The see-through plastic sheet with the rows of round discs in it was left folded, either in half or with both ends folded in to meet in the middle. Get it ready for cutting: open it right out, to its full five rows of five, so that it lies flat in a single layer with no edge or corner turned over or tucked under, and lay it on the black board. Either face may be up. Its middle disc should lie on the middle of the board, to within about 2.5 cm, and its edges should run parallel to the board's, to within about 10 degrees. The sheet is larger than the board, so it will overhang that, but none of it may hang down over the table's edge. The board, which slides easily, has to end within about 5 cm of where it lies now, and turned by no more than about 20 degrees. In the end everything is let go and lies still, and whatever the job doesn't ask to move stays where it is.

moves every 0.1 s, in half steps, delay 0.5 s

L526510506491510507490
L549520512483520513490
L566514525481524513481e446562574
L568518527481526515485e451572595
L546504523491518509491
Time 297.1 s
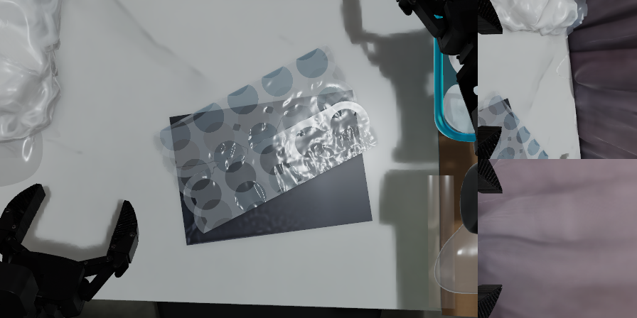C587 R553665324485528595599503515105e566625179 L441667243513561578598502482106e424594116

L547506521489516507487
L557520518481522513489
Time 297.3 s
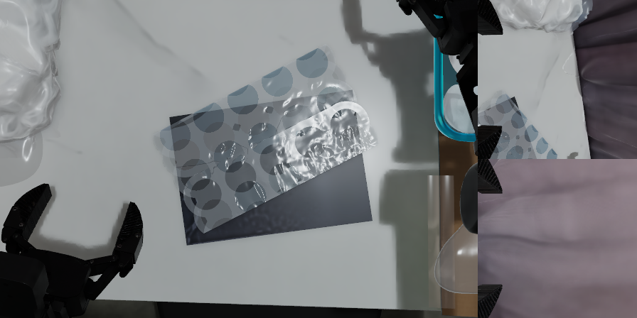C587 R553665324485528595599503515105e566625179 L444669243514566574597504477102e422596119

L545506521491516507492
L545510521491516509486
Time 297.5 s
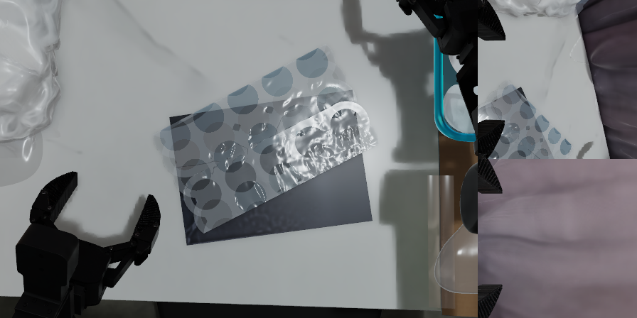C587 R553665324485528595599503515105e566625179 L448672244516571568596506471095e418601124

L553528514481522515488
L543510521489516509491
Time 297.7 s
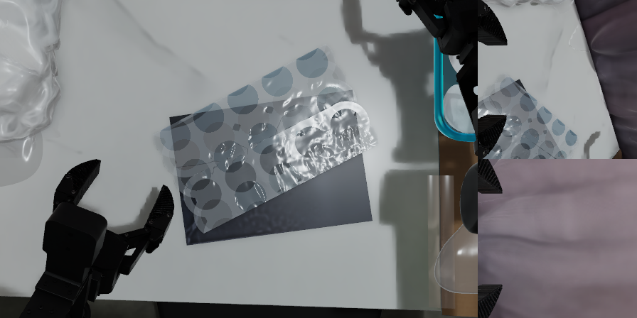C587 R553665324485528595599503515105e566625179 L454674246518576562592509463085e415608134

L543512521489516509486
L555530516485524511489
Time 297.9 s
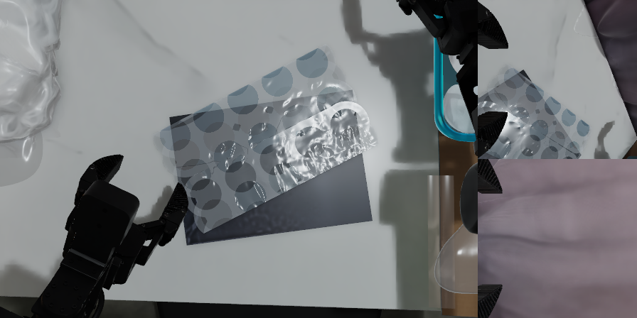C587 R553665324485528595599503515105e566625179 L460676247519581556589510456077e414614142

L543514519489516507492
L511502509494504506500e458488587
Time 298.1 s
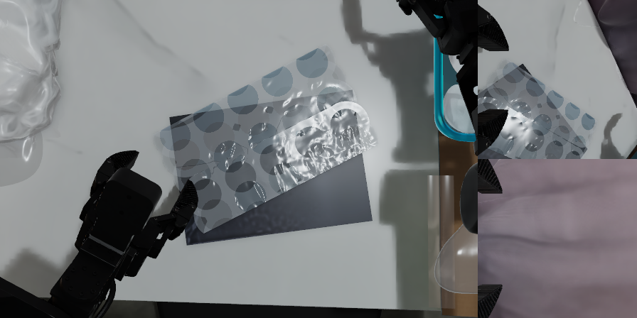C587 R553665324485528595599503515105e566625179 L462678247518584552587511452074e415616147

L526514506485510513488e458478641
L536522523478518520488e476470695
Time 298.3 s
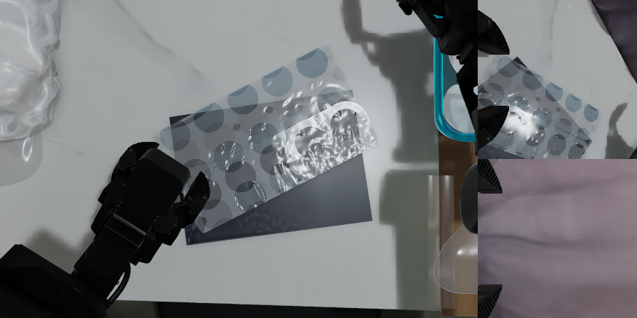C587 R553665324485528595599503515105e566625179 L468680249518588545582512444064e416621160

L528514524481516517491e484468669
L536520529478522520486e513462677
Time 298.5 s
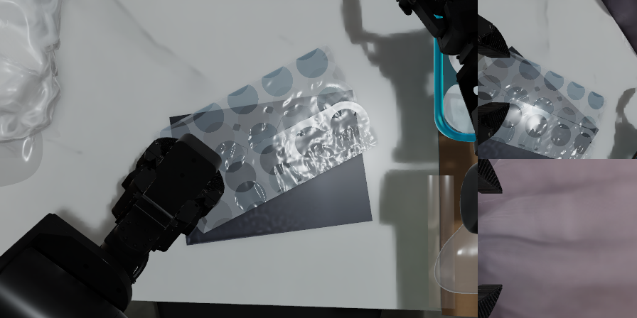C587 R553665324485528595599503515105e566625179 L473682251519590540577511438056e417623169

L542532535474526524489e543456680
L528522532485518517492e534464617
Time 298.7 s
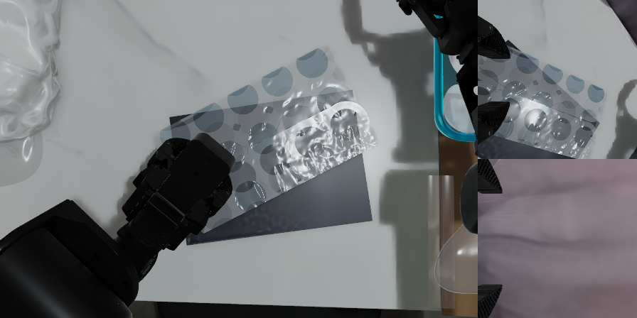C587 R553665324485528595599503515105e566625179 L476684250519591537576510436054e416623174

L526524526489516513486
L539542513481522515488
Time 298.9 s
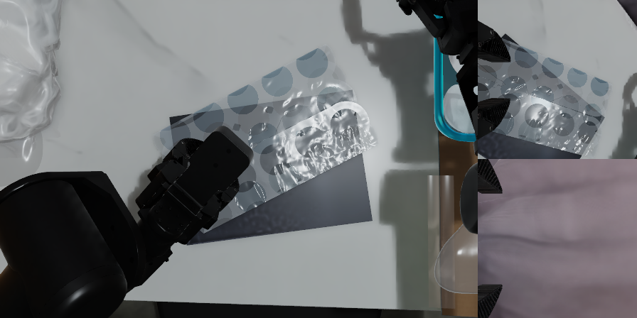C587 R553665324485528595599503515105e566625179 L478686250518592534574510433047e414622181

L531524514489516511492
L517522515493514512500
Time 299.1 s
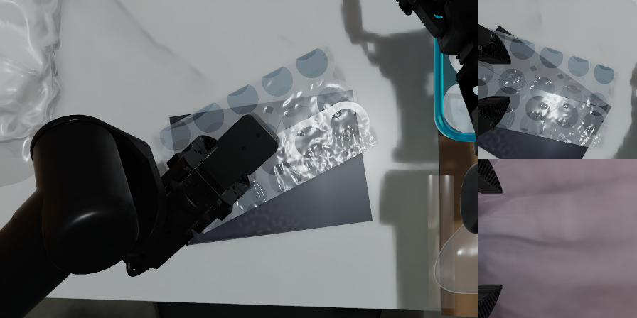C587 R553665324485528595599503515105e566625179 L484689251514597522566507426039e416618200

L520536507487516511500e549448570
L523532512489516511500e557444568
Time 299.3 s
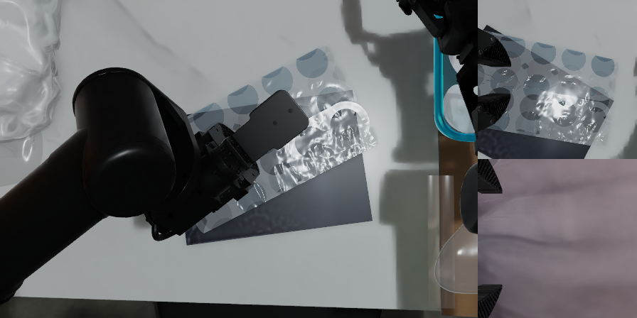C587 R553665324485528595599503515105e566625179 L487692254510598516561506421033e421615212

L499520520497510512500
L499516512500504506500
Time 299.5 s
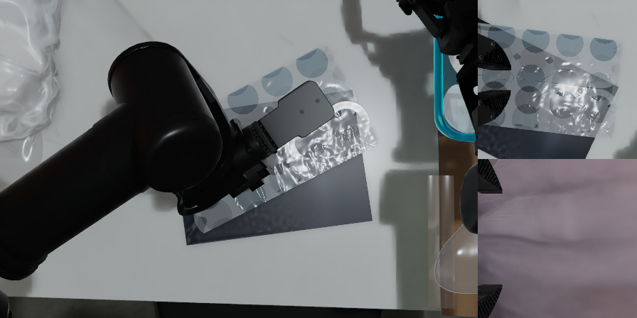C587 R553665324485528595599503515105e566625179 L492695255507599509555503417025e427612219

L504520504
L506520502e511484513
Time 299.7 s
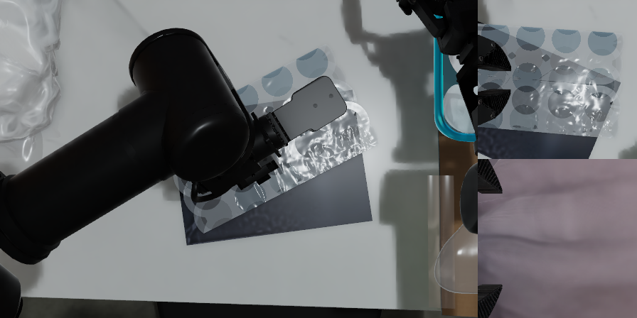C587 R553665324485528595599503515105e566625179 L494699255505600503551501414024e432609225

L504516502e507482515
L495514510
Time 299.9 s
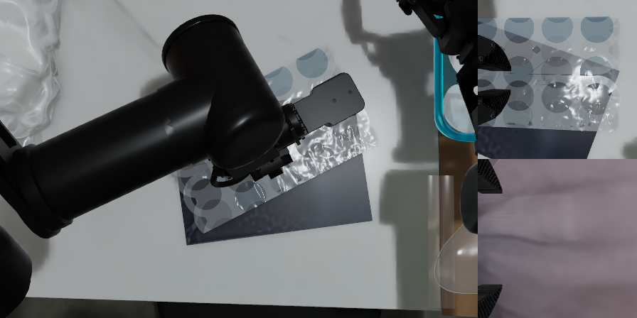C587 R553665324485528595599503515105e566625179 L496701255502600500547499412024e436604230

L500514504
L504514502
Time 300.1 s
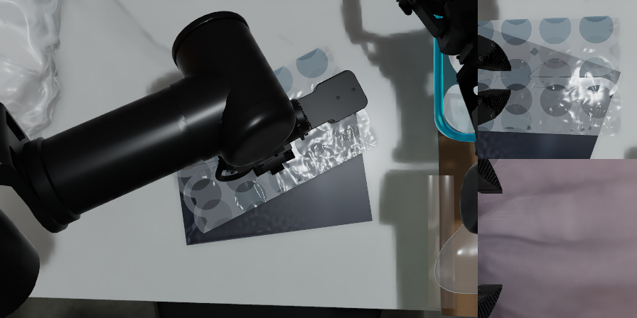C587 R553665324485528595599503515105e566625179 L496703257500600500546500411024e439603232

L504512502
L502508502
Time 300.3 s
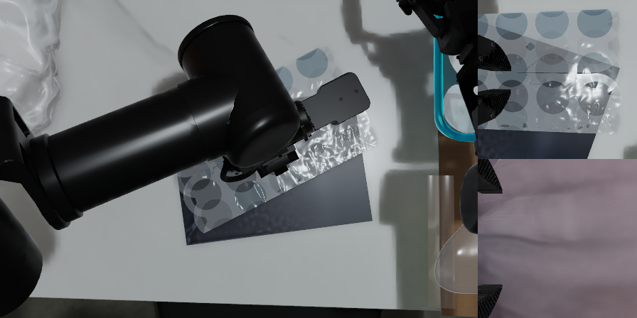C587 R553665324485528595599503515105e566625179 L497705256500600499546499411024e440602233

Le501490508
Le499490508
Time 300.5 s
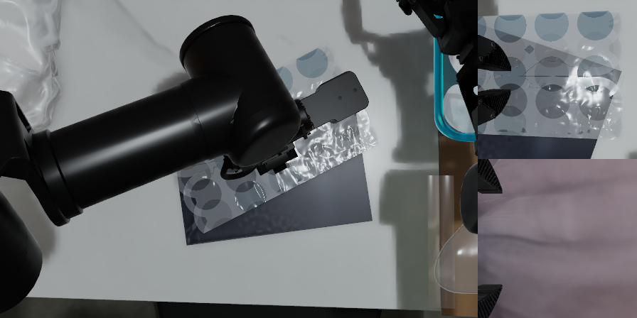C587 R553665324485528595599503515105e566625179 L497707257500600499546500411024e441601234

L498500506
hold
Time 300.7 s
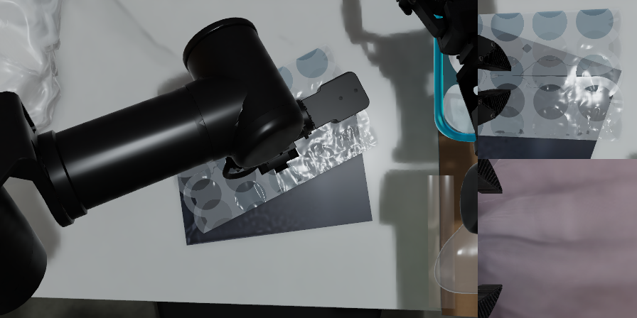C587 R553665324485528595599503515105e566625179 L497708257500600500546500411024e442601233

hold
hold
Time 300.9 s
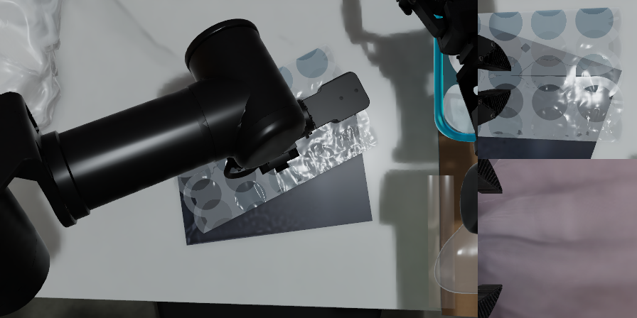C587 R553665324485528595599503515105e566625179 L498709257500600500546500411024e443601233

hold
L500508498
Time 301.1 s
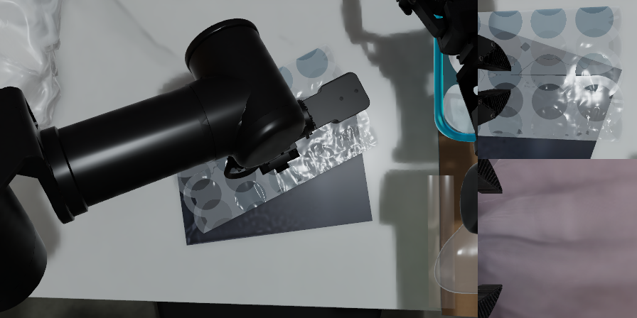C587 R553665324485528595599503515105e566625179 L498709257500600499546499411024e443600234

L502516496
L500516494
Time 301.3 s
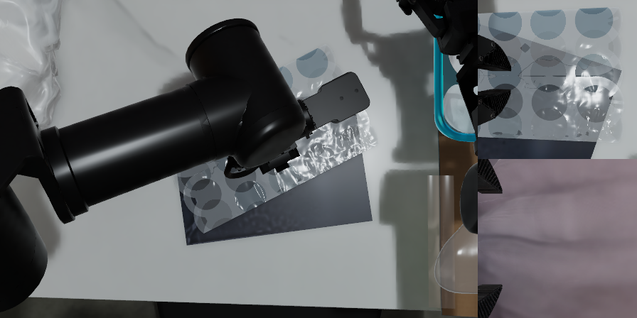C587 R553665324485528595599503515105e566625179 L498709257500600500546500411024e443600234

L500512494
L498506498500500500477
L500502498500500500477
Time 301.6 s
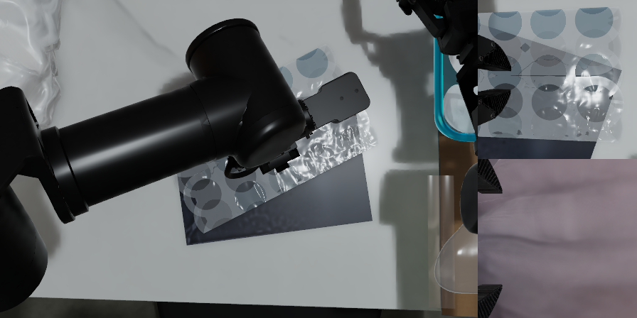C587 R553665324485528595599503515105e566625179 L498709257500600500546500411024e443600234

L500502498500500500486
L500502498500500500492
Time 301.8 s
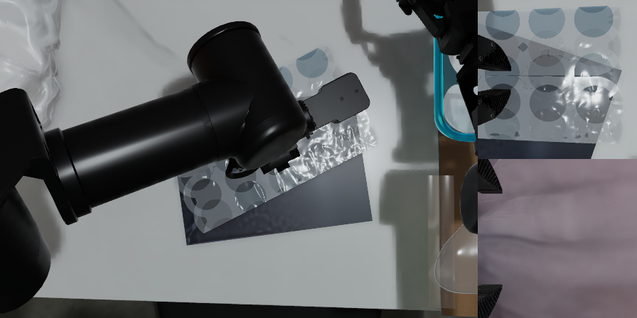C587 R553665324485528595599503515105e566625179 L498710257500600500546500411024e444600234

L500502498500500500492
L500500498500500500492
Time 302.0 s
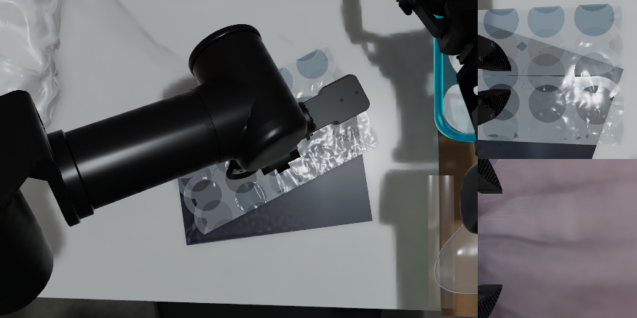C587 R553665324485528595599503515105e566625179 L498711257500600500546500411019e444600234

L500486498
L502470496
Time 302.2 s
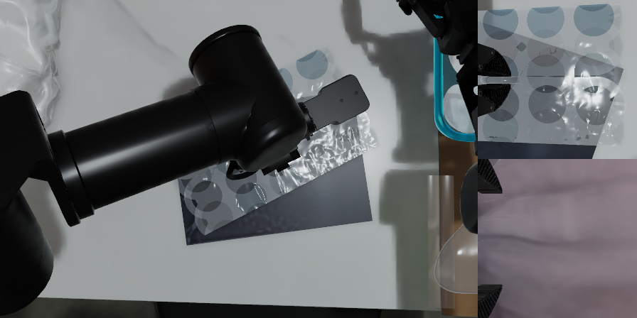C587 R553665324485528595599503515105e566625179 L498711257500600500546500411009e444601234

L509450491
L513436485
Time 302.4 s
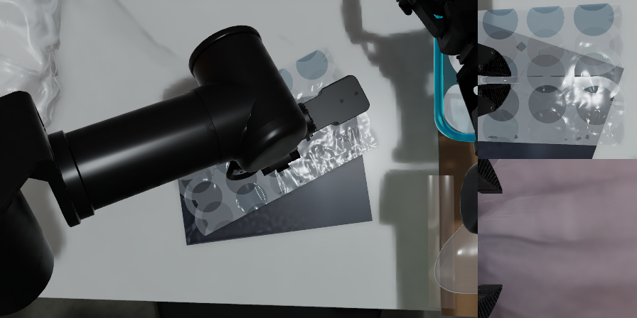C587 R553665324485528595599503515105e566625179 L498712257500600500546500411009e444601234

L511460489e485490509
L506488498e493490510
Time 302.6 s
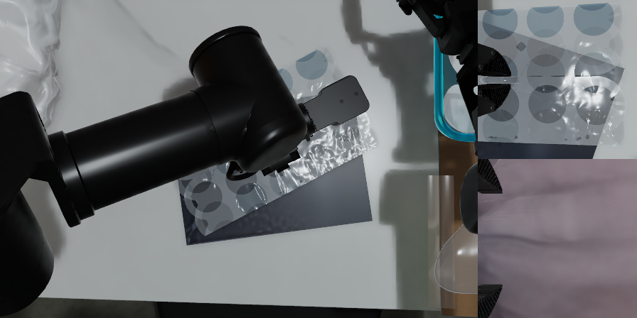C587 R553665324485528595599503515105e566625179 L498711257499600500546500411009e444601234

L495498508
hold
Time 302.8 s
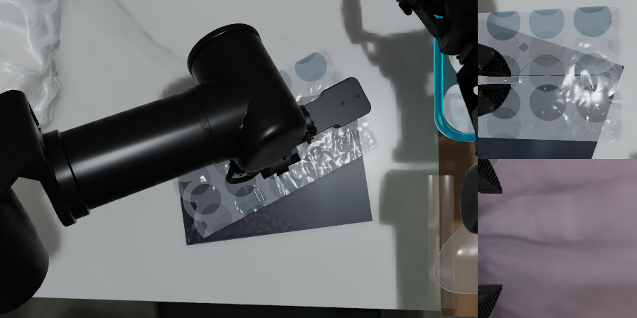C587 R553665324485528595599503515105e566625179 L498708256499600500546500411009e442600234

hold
hold
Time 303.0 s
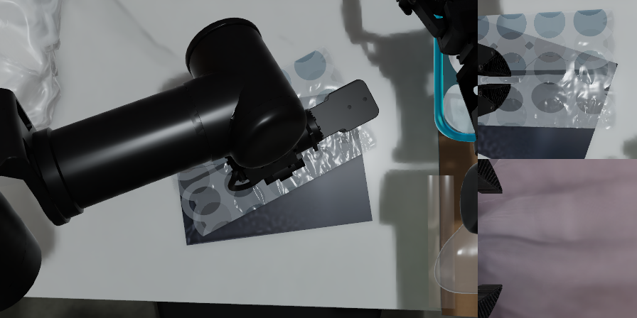C587 R553665324485528595599503515105e566625179 L499703254499600500546501411009e441600234

hold
hold
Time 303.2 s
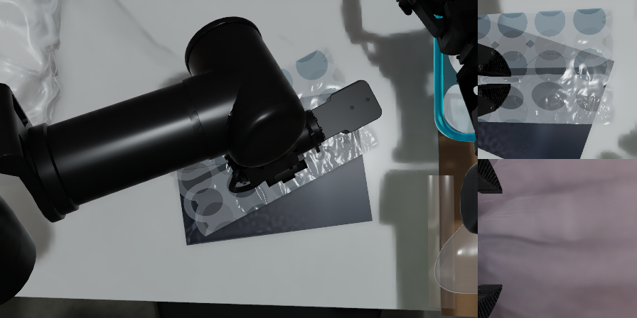C587 R553665324485528595599503515105e566625179 L500701254500600500546500411009e440599235

hold
L503478488500506500492
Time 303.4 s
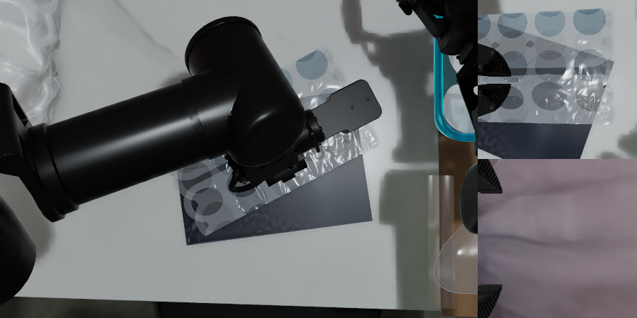C587 R553665324485528595599503515105e566625179 L500701254500600500546500411009e440599235

L508454476500510500492
L518438467500514498492
L519436459500516498492e489478515
L518444447498516496492e489476517
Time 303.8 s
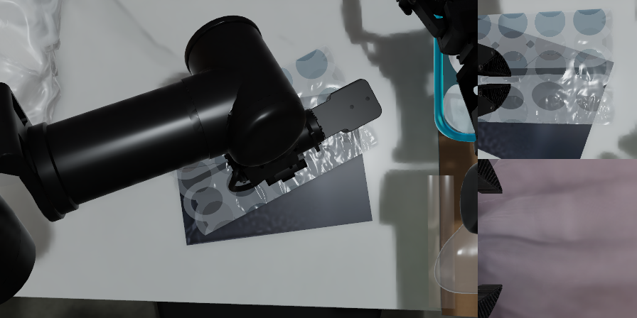C587 R553665324485528595599503515105e566625179 L500701254500600500546500411009e440599235

L510452449502516500492
L509470436502516500492
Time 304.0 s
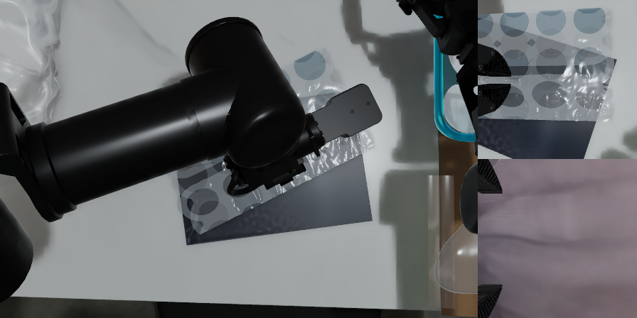C587 R553665324485528595599503515105e566625179 L499698252499600500543501410009e439599235

L511484429500516498492e497488508
L506494448498510500492e497480514
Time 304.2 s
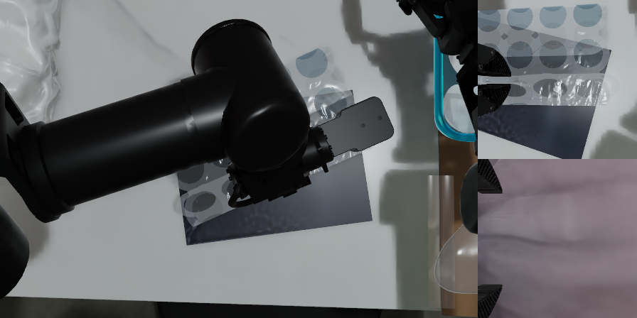C587 R553665324485528595599503515105e566625179 L500693250498600500540501408009e439599235

L497506458502512502492
L500516442500514500492
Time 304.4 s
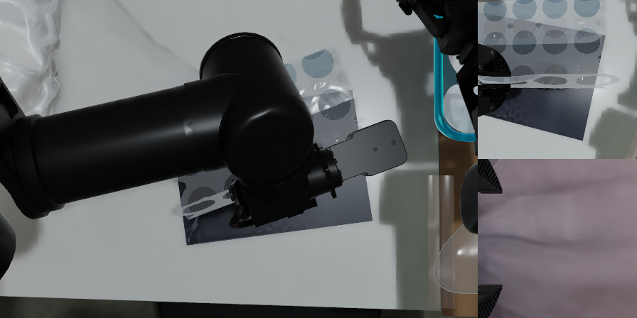C587 R553665324485528595599503515105e566625179 L502686243500600500534500406009e437596237

L504514446498510498492
L503522454498510498492e504506496
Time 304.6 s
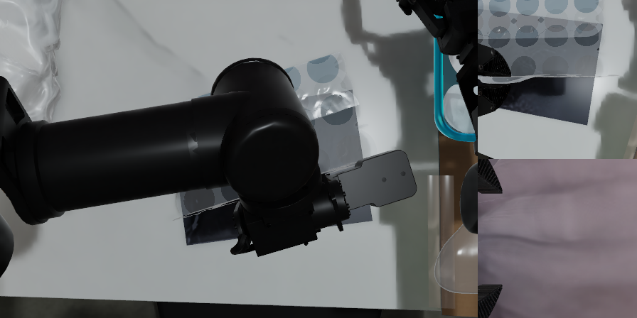C587 R553665324485528595599503515105e566625179 L503683236500600500529500404009e437596238

L502536448500512500492e511510493
L499528458500510500492
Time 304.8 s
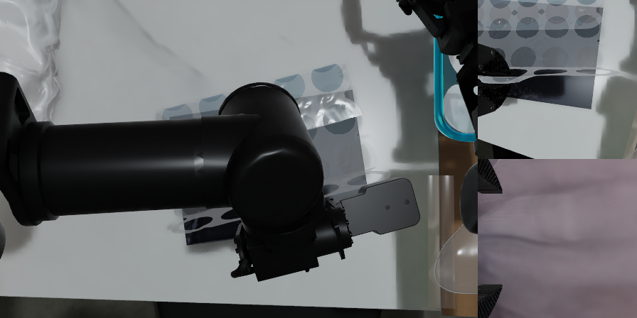C587 R553665324485528595599503515105e566625179 L503683232499600500525500403009e437594238

L501534458498506500492
L501548456
